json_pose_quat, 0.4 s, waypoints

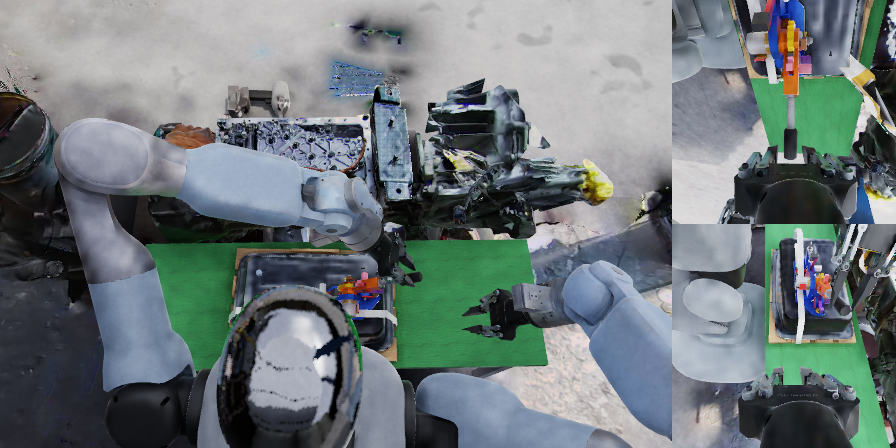R 199 -298 710, 2 45 -89, 100 3 4, 26. L 283 -187 724, -15 -57 -81, 99 -5 -14, 36. Camera -28 -38 1726, 38 1 -92, 6 -100 1
{"right": {"position": [0.199, -0.298, 0.710], "rotation": [0.155, -0.673, -0.702, -0.173], "gripper": 0.026}, "left": {"position": [0.283, -0.187, 0.724], "rotation": [0.158, 0.675, 0.670, -0.267], "gripper": 0.036}}

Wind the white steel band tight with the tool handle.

{"right": {"position": [0.200, -0.298, 0.710], "rotation": [0.154, -0.673, -0.703, -0.173]}, "left": {"position": [0.283, -0.192, 0.719], "rotation": [0.159, 0.675, 0.669, -0.267], "gripper": 0.032}}
